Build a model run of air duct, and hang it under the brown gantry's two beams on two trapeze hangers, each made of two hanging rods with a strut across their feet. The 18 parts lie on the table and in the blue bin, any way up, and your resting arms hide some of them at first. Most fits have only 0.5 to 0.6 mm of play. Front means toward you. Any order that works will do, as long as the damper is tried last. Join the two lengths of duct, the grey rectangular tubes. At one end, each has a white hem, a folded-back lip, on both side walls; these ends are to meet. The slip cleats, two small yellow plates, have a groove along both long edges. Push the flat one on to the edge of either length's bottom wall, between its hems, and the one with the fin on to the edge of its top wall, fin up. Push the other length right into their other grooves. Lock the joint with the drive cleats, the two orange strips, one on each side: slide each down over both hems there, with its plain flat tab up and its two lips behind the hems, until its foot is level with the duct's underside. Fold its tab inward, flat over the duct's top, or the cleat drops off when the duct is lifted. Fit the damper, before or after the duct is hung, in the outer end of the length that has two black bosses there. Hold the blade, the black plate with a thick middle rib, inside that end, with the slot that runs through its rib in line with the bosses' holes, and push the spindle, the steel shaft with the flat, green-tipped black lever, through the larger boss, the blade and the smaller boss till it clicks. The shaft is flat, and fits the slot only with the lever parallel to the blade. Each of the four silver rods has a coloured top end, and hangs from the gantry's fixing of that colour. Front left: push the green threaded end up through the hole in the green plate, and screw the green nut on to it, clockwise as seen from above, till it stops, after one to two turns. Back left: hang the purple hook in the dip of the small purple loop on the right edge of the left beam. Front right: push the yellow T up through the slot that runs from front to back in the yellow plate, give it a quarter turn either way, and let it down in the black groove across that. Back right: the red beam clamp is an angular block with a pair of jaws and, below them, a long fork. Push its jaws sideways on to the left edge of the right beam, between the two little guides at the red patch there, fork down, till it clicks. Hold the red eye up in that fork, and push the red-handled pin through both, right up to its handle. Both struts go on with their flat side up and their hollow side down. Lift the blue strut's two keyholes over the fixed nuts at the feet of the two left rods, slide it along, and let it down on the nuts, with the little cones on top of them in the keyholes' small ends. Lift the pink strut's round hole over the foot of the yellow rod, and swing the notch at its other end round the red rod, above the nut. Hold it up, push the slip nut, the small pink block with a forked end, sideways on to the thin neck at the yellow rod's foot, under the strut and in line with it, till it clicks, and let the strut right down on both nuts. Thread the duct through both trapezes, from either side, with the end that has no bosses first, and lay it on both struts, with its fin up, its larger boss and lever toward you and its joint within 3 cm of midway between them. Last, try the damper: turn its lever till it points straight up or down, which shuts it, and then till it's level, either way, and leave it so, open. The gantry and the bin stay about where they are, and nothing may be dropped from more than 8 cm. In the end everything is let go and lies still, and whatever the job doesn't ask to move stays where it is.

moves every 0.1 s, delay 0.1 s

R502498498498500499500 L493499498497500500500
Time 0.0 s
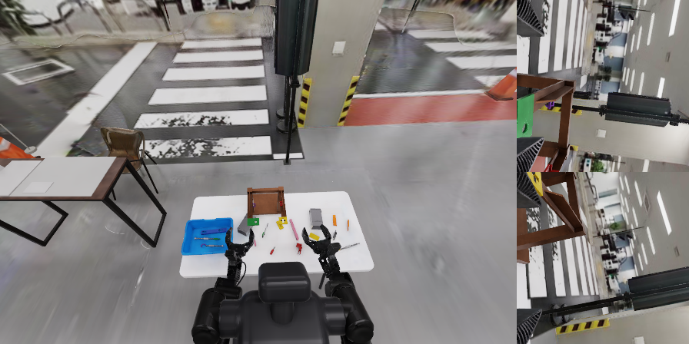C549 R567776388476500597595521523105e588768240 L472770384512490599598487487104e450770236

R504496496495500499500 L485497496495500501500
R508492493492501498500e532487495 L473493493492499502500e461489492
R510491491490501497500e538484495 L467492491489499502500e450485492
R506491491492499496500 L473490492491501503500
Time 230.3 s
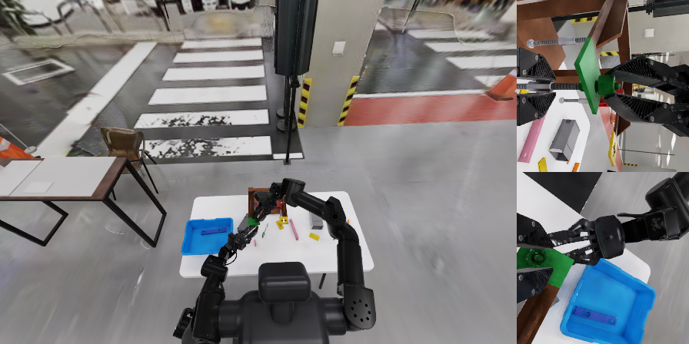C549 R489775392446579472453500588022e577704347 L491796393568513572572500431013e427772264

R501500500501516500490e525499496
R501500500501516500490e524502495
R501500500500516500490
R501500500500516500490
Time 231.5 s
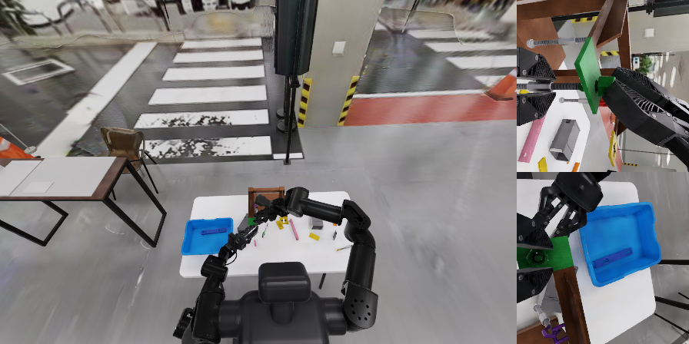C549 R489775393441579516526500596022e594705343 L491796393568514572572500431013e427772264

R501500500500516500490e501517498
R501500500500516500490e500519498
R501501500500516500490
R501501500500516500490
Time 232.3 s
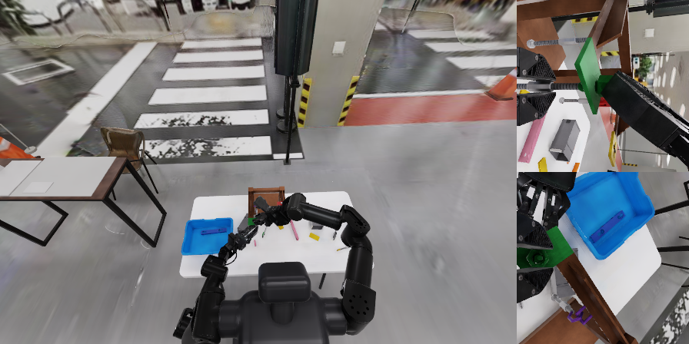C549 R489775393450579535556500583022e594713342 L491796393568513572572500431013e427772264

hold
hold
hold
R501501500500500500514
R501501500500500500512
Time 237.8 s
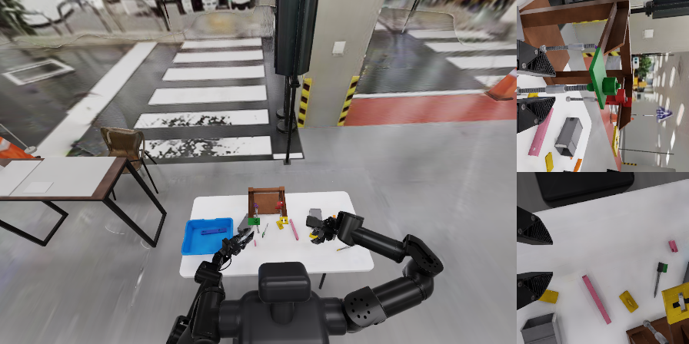C549 R573788368475596515523490597032e639704302 L484796386569513572572500431023e423769257

R532516491497495495500
R533516493498495495500
R534517494498495494500
R533518494498494494500
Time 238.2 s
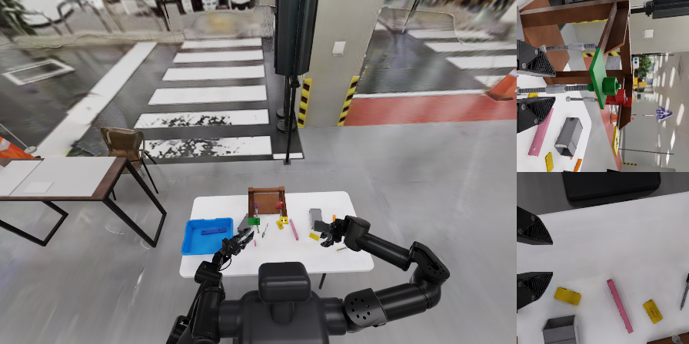C549 R584793367481597512515491598032e641704296 L484796386569513572572500431023e423769257

R532518494497494495500
R533520495497495494500
R534521497498495494500
R532521496498495494500
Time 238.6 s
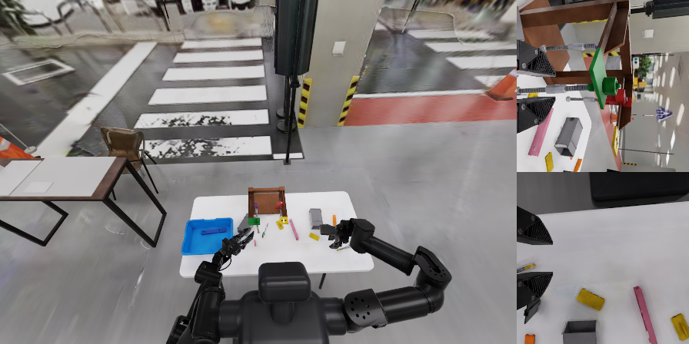C549 R597800366488599509505492600032e642705293 L484796386569513572572500431023e423769257

R533521498497495494500
R531522499497494494500
R532522500498494493500
R530524500497494493500
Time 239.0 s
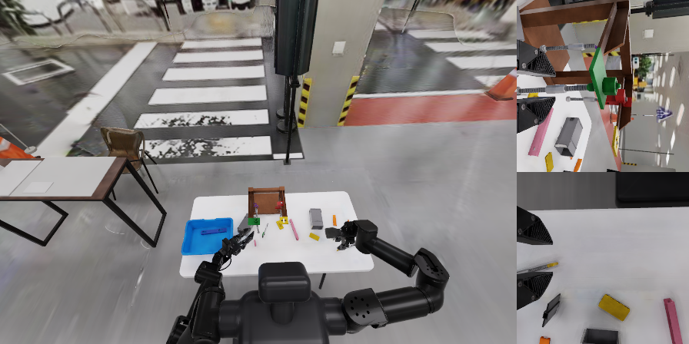C549 R610808367497600506496493600032e642707293 L484796386569513572572500431023e423769257

R529525502497494493500e497511507
R529524503497494493500e496512508
R527525504497494494500
R527525507498493493500
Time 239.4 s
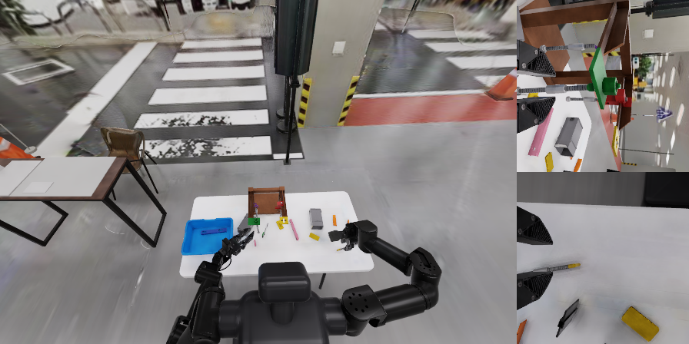C549 R622817369506600504487497599032e641710296 L484796386569513572572500431023e423769257

R527525507498493493500
R516517502498496496500
R513515504498497497500
R512515507499496496500
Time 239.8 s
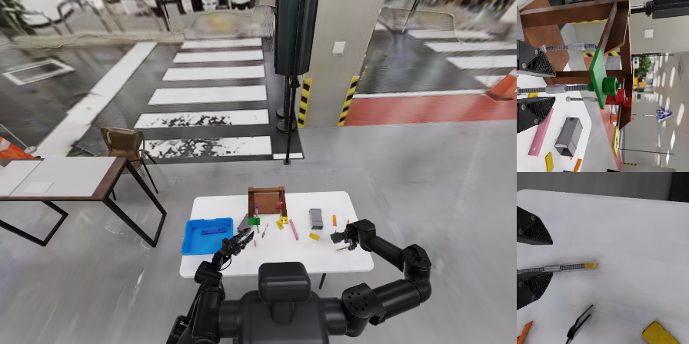C549 R630824372513599503479500598032e638713301 L484796386569513572572500431023e423769257

R513516506499497496500
R510514503498497497500
R509511502498497497500
R506508501499498498500
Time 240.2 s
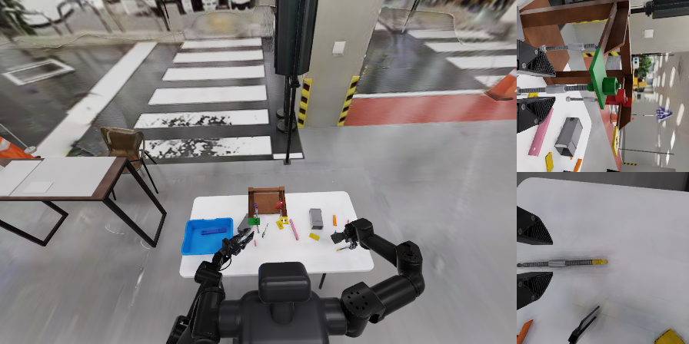C549 R634830376518598502474503597032e636716306 L484796386569513572572500431023e423769257

R505507501499499498500
R504507501499498498500
R503507502
R504507501499498499500
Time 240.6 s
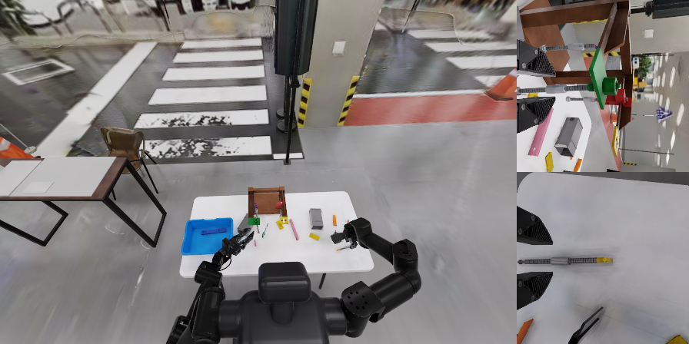C549 R635832377520598502473503596032e634717308 L484796386569513572572500431023e423769257

R504507501499498498500
R503505500
R501503498
R501502498
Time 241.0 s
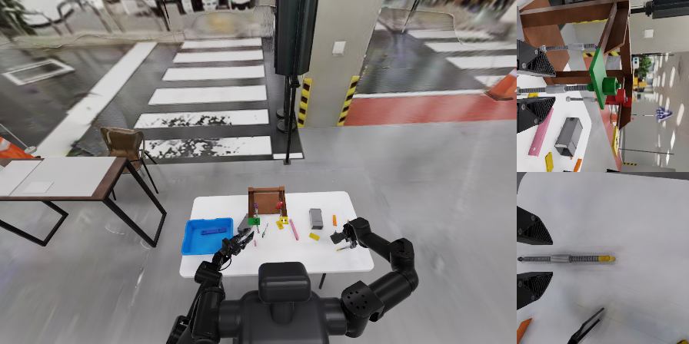C549 R636833378521598502471504596032e633718310 L484796386569513572572500431023e423769257

R501502498
R501501498
R500501498
R500501498
R500501498
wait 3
R500503500
R500505500
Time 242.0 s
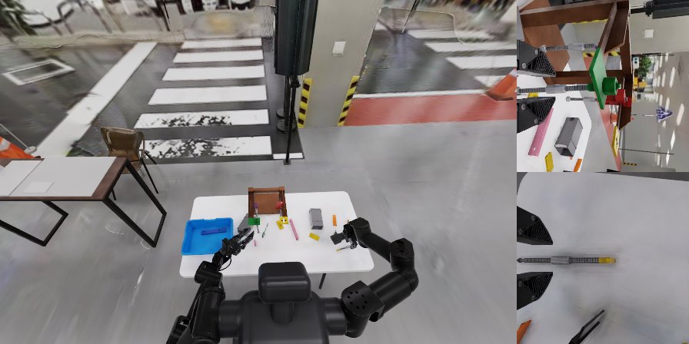C549 R637834378522598502471505596032e633719310 L484796386569513572572500431023e423769257

R501510501501501501500
R501513501
R502514500
R501513501501500500500
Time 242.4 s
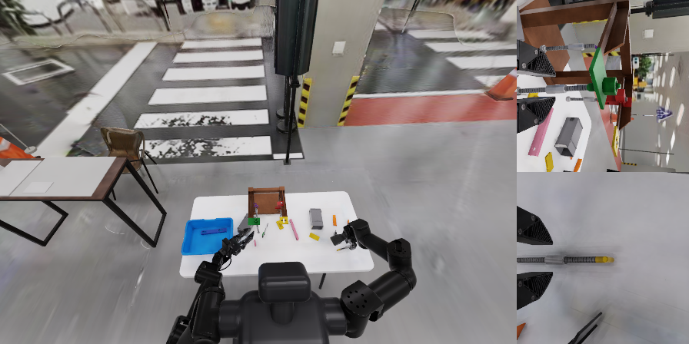C549 R637839378521598503471504596032e632720311 L484796386569513572572500431023e423769257

R502509501
R502507500
R501507501
R501508500
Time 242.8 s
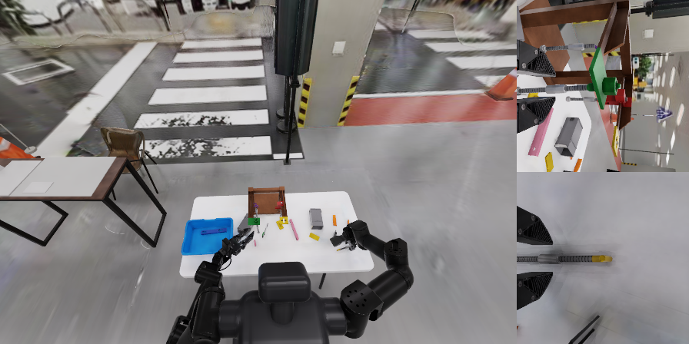C549 R637842378521598503471503596032e630722312 L484796386569513572572500431023e423769257

R501507500
R501506500
R501506501
R501504501500500500467
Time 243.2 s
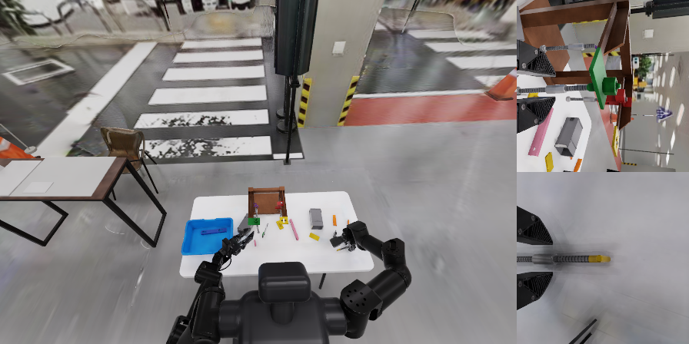C549 R638845378521598503471503596032e629724313 L484796386569513572572500431023e423769257

R501501501500500500467
R500500501500500500477
R500500501500500500488
R500500501500500500487
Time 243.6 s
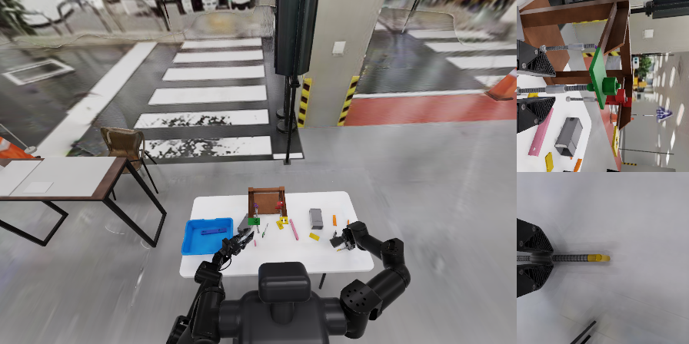C549 R638845378521598503471503596013e629724313 L484796386569513572572500431023e423769257

R500500501500500500487
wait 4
R500496500
R500491500
R500482501501501501490
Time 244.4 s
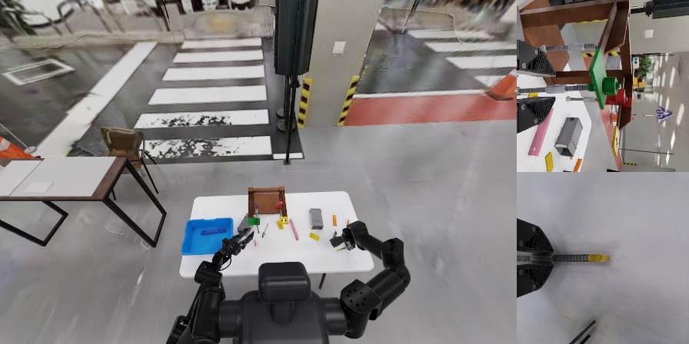C549 R638844378521598503471504596013e630723312 L484796386569513572572500431024e423769257

R499475502
R491475504504504503490
R482478506506506506490
R473484505507509509490
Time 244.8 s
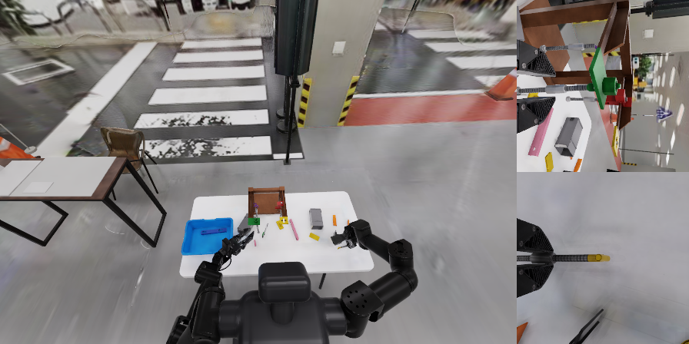C549 R634835378517598505476499597013e634719308 L484796386569513572572500431024e423769257

R468486507509511511490
R465489506509512512490
R465489505509512512490
R465489506509512512490
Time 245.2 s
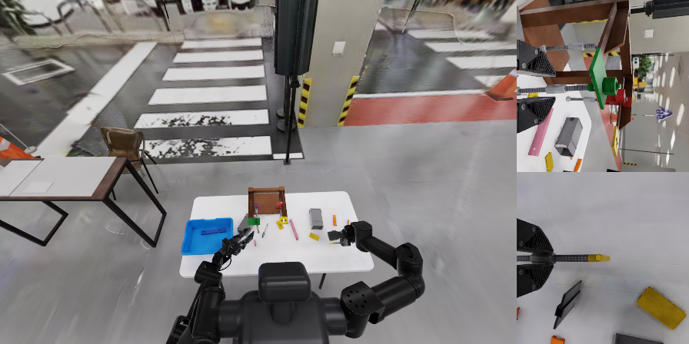C549 R621831381502599516495484599013e637717303 L484796386569513572572500431024e423769257

R466489505509512512490
R467489505509512511490
R466489504509512511490
R465489505510512512490
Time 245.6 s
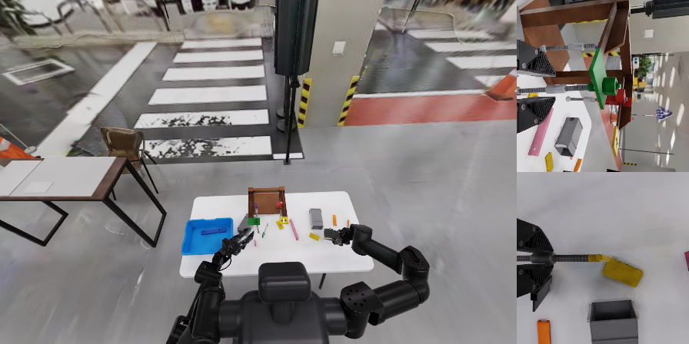C549 R609827382491596528514473595013e639716300 L484796386569513572572500431024e423769257

R466489504509512512490
R467490504509512511490
R467489505509512511490e501507492
R467489504509512511490e501508492
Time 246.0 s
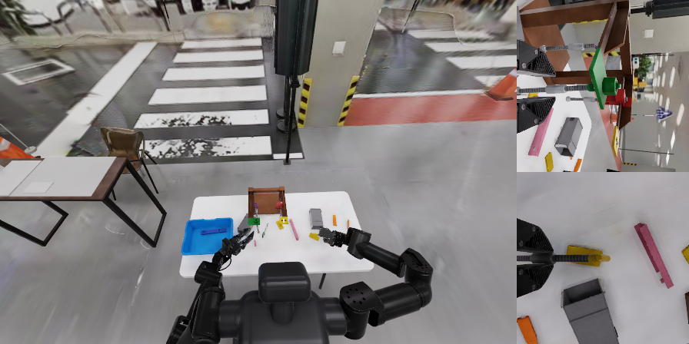C549 R595823385482588543537465586013e640717297 L484795386569513572572500431024e423769257

R467489504509512512490
R466490503508511512490
R466490504509511512490
R464489504509512512490
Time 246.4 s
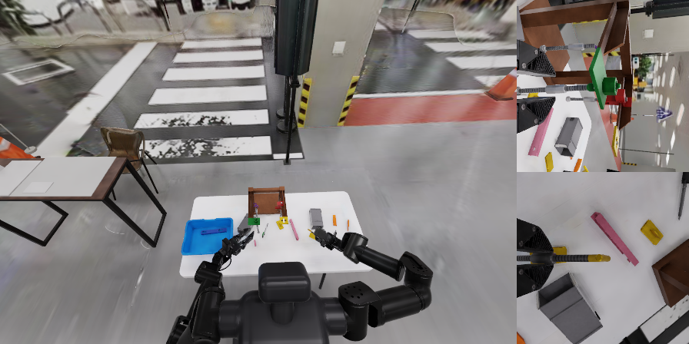C549 R581818387476576560560463571013e639720295 L484795386569513572572500431024e423769257

R465490503508512512490
R464489504509511512490
R465490504509511512490
R464491502509512512490
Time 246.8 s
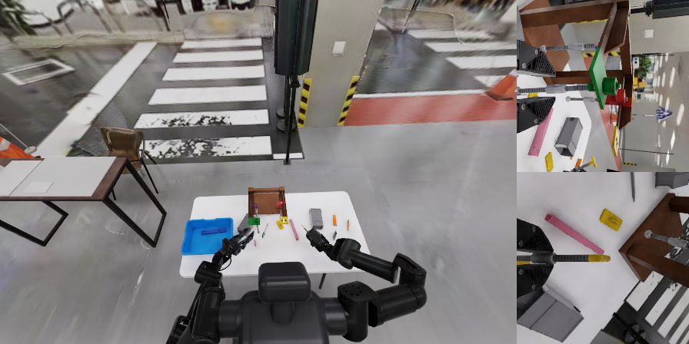C549 R567814389477564573577466554013e637726296 L484795386569513572572500431024e423769257

R465490503509512512490
R464491502508511512490
R465490503508512512490
R466491504509512512490e478536500
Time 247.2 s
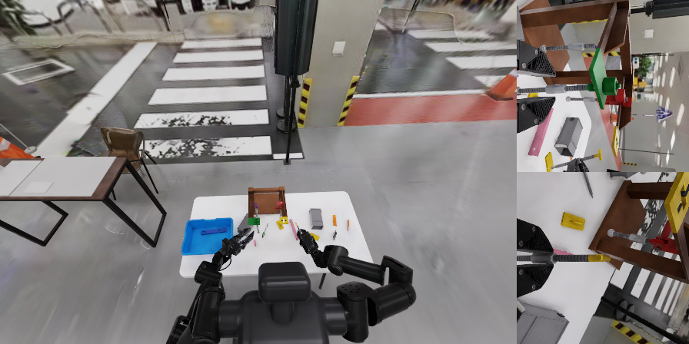C549 R555810391481551584589474537013e632735298 L484795386569513572572500431024e423769257

R467491504509512512490e474538499
R470493504508512512490
R473493504507510510490
R481495503505508507490
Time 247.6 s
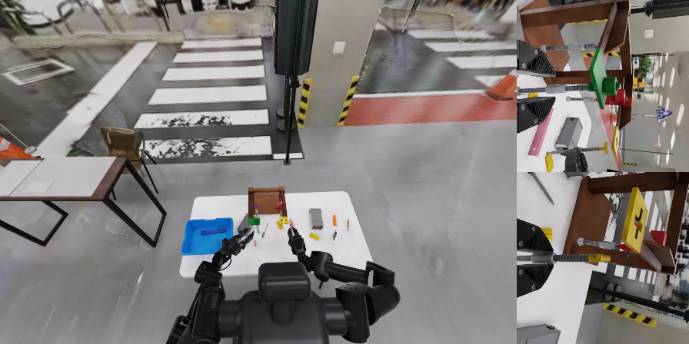C549 R541806392489537592598487517013e621750299 L484795386569513572572500431024e423769257

R485495503504506506490
R487495503504506505490
R489496503504505505490
R491497502503504504490
